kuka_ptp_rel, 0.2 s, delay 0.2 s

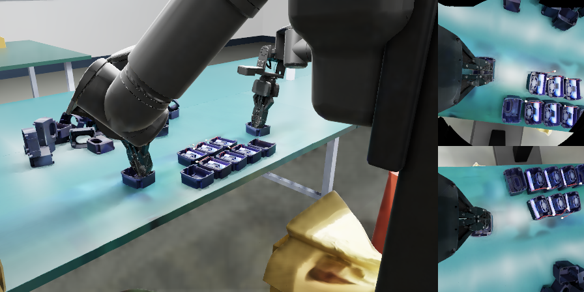R joints -35 -45 35 -66 19 11 77, 501 -371 32, 4 24 -97, 99 -15 0, 1. L joints -39 24 -53 -87 -31 53 -76, 480 107 31, 4 -23 -97, -98 -18 0, 12. Camera -305 604 481, 66 -65 -38, -70 -71 0

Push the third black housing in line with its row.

R: PTP_REL {A1 0.20, A2 0.69, A3 1.38, A4 -3.09, A5 1.39, A6 0.90, A7 0.61}
R: GRIP(1.7)
L: PTP_REL {A1 -0.79, A2 -2.35, A3 -1.34, A4 1.18, A5 -0.72, A6 1.09, A7 -0.01}
L: GRIP(11.1)
